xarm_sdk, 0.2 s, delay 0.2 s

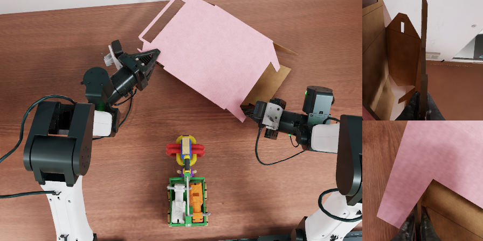R 345 -162 58, 44 81 -38, 88 -32 35, 4. L 496 69 135, 66 -75 -1, 3 2 100, 3. Camera 38 20 909, 33 -1 -94, -7 -100 -1
right.set_servo_cartesian([345.3, -162.5, 58.5, 137.6, -59.1, 108.2])
right.set_gripper_position(39)
left.set_servo_cartesian([495.8, 68.7, 134.7, 90.5, 1.9, 41.6])
left.set_gripper_position(25)

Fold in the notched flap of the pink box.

right.set_servo_cartesian([328.0, -162.4, 52.8, 161.5, -68.3, 83.6])
right.set_gripper_position(0)
left.set_servo_cartesian([501.1, 60.0, 123.3, 91.2, 0.9, 42.4])
left.set_gripper_position(0)
